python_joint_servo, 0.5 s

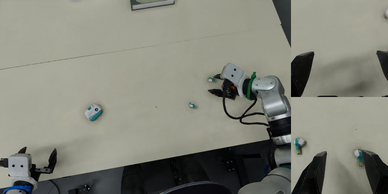R joints -24 -53 6 10 17 29 61, 320 -210 48, 43 58 -69, 79 -62 -3, 44. L joints 21 47 37 -6 -28 27 -46, 228 355 68, 80 -18 -58, -27 -96 -7, 81. Camera 132 39 763, 26 -3 -96, -21 -98 -2
right.servo_j([-0.417, -0.923, 0.108, 0.168, 0.305, 0.505, 1.056])
right.gripper.move(0.044)
left.servo_j([0.365, 0.820, 0.643, -0.105, -0.484, 0.470, -0.802])
left.gripper.move(0.081)

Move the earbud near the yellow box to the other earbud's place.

right.servo_j([-0.469, -0.924, 0.123, 0.307, 0.273, 0.436, 1.076])
